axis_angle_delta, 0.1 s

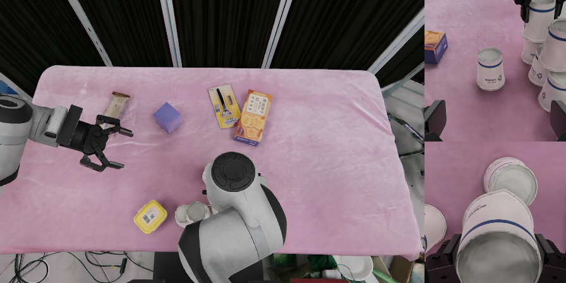R 323 -52 158, -3 -1 -100, -100 -1 3, 56. L 460 219 216, -13 -86 -50, -99 15 0, 85. Camera 233 -16 863, 37 0 -93, 1 -100 1

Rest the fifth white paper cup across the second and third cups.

right position: -1.4 0.0 -0.3; rotation: 0.29 -0.95 -0.07 1.6; gripper: 5.6
left position: 0.0 0.0 0.0; rotation: -0.41 0.28 -0.87 0.1; gripper: 8.5
